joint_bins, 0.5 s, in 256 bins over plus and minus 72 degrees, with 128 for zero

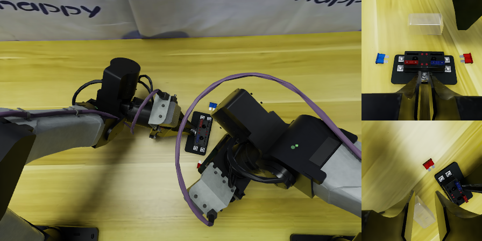R joints 47 90 58 -46 -26 -87, 180 -52 63, -19 44 -88, 69 69 20, 30. L joints -27 114 44 29 70 39, 257 10 23, -20 -95 -23, -98 20 1, 10. Camera 138 16 605, 23 3 -97, 3 -100 -2

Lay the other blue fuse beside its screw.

115 121 109 161 108 156 89 128 128 128 128 128 128 0
